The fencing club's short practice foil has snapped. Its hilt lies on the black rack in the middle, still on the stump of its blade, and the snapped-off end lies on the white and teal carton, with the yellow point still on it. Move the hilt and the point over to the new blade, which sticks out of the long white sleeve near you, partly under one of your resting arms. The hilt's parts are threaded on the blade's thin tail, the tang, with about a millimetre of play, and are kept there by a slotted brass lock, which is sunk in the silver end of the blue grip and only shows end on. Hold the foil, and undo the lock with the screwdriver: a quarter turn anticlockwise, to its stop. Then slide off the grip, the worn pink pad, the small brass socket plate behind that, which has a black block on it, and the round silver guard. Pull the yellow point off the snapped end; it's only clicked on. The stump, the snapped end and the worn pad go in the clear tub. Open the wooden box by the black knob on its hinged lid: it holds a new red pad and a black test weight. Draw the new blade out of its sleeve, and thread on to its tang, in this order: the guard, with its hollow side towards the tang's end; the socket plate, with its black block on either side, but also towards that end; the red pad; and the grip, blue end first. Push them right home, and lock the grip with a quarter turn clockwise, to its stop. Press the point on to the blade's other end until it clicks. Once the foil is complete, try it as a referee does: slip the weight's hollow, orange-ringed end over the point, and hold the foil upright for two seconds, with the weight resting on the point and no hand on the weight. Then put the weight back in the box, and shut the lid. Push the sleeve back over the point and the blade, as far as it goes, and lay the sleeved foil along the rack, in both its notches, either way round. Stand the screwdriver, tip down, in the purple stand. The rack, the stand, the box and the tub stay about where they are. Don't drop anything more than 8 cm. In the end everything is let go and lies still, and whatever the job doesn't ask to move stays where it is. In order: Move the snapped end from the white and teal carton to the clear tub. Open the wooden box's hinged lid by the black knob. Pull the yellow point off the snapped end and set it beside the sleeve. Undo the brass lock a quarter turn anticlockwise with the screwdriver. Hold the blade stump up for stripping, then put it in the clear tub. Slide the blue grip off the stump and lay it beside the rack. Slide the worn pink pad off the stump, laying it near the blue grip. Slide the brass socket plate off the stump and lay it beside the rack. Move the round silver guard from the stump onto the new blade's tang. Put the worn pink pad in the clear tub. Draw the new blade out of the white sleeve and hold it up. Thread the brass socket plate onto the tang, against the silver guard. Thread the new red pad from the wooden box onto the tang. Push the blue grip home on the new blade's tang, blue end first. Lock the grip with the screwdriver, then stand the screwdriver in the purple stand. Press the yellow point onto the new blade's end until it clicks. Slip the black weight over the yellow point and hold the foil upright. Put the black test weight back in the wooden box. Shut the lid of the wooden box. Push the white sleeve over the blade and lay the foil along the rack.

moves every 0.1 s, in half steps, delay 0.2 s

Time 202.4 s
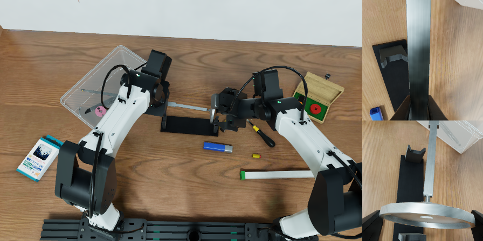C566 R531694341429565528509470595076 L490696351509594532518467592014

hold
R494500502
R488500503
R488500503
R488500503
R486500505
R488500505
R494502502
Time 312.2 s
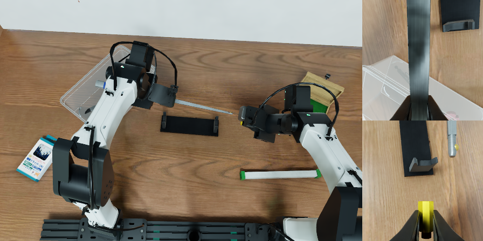C566 R557702334448578535521472594013 L479694356512593534477536409014

R501448526518502501490
R501448524518502501490
R501448524518502501490
R501454518516500499490
R501468512510500500490
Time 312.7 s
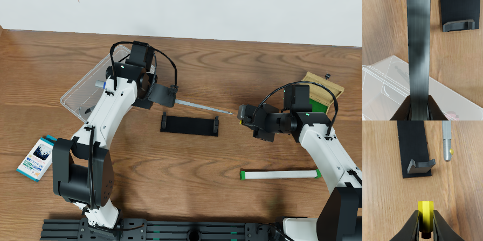C566 R557701335448577537523470593013 L479694356512593534477536409014

R500486506
hold
hold
hold
R492506500
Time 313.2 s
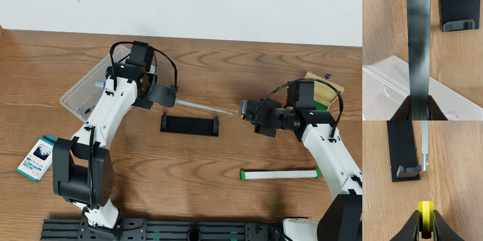C566 R557696337448575542523465591013 L479694356512593534477536409014

R484508503498500500490
R480512503
R486514503496502502490
R490514502494502502490
R488514501494502500490
R484512503
R482510505496502500490
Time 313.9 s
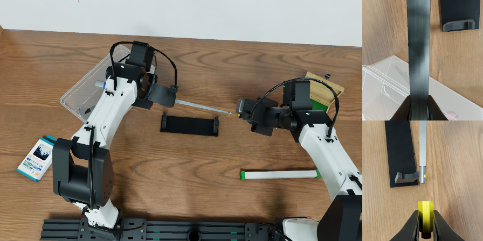C566 R554695338448574543523464590013 L479694356512593534477536409014

R490510506
R494512504
R498512504
R498512502
R498512502
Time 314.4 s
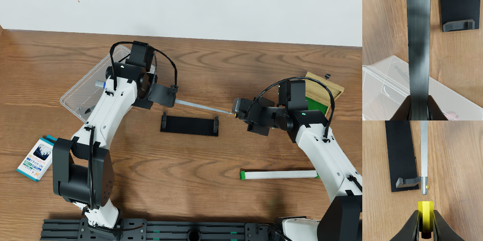C566 R552695338448574542523465591013 L479694356512593534477536409014

R498512502
R498512502
R500512502
R500508500
hold
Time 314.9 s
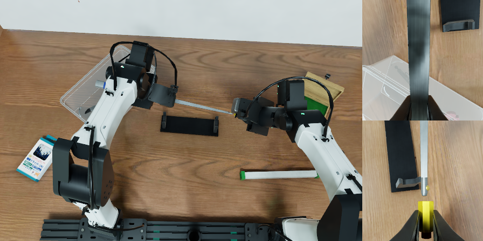C566 R551696339448574542524465591013 L479694356512593534477536409014

hold
hold
R494500500
R490498500
R492500500
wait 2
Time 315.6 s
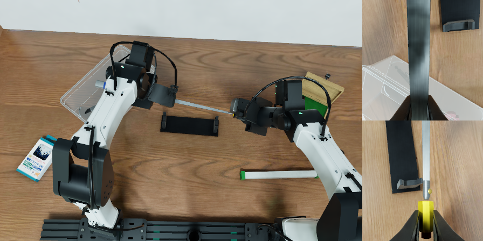C566 R550696339448575541523466591013 L479694356512593534477536409014

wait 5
R496498502
R492498502
R488498505
R486498503
R490500502
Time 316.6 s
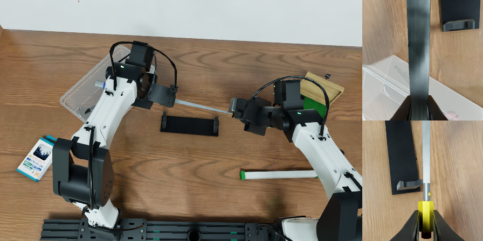C566 R550696339448575542524466591013 L479694356512593534477536409014

hold
hold
hold
hold
R496500500
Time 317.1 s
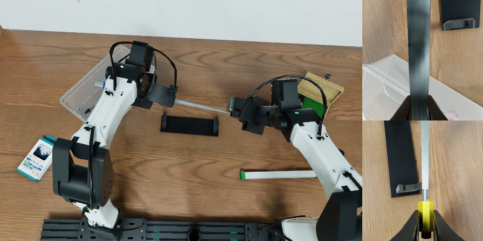C566 R548696339448575542524466591013 L479694357511593534477536409014

R492498500
R488498503502500500490
R484498503
R484498501500500500490
R484500499 L504500498
R484498497 L506500498
R486498497 L506500498
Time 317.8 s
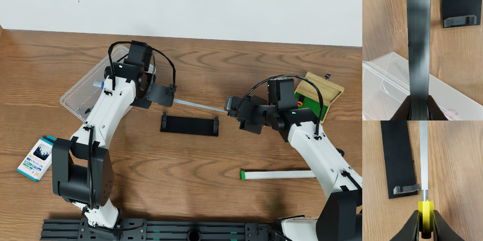C566 R547696340451575543524464590013 L478694357510593534478536409014

R488496497 L508500498
R488496495 L508500498
R488496495 L508500498
R488496495 L508500498
R492496496 L506500498
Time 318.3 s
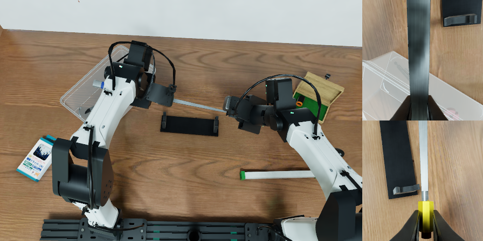C566 R547697341451576543525464590013 L478694357510593534478536409014

hold
hold
R498500498500500502524
R498500498500500500524
R500500498500500500518
R504502500 L490500502
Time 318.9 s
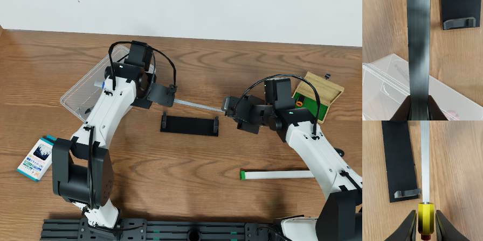C566 R545696340449575543524465590026 L479694357512593534477536409014

R506502500 L486500505500496506490
R506502500 L486500503500496506490
R516476493 L486500505502496506490
R525450485504504498500 L486500505500498506490
R543420478508510500500 L490500502
R555392479512516501500 L494500502
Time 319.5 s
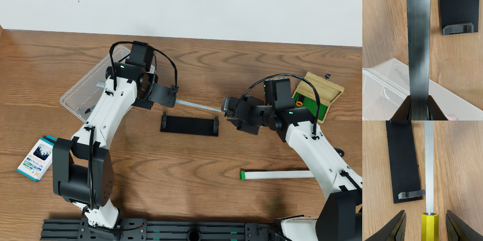C566 R545696338449576540523468592035 L480694356513593533477536410014

R566430493508530504500 L496500502
R569482509502538506500
R573526518490548508500
R577554516482554509500
R577558518480556507500
